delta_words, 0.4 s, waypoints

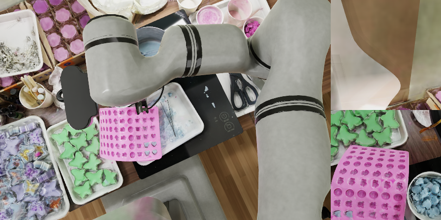R -60 605 82, -1 100 0, -16 0 99, 10. L -601 621 127, -13 56 82, 99 1 15, 66. Camera 771, -1 100 8, 100 1 0

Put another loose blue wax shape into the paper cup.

R left 34 up 4 away 10 tipaway 0 close 6
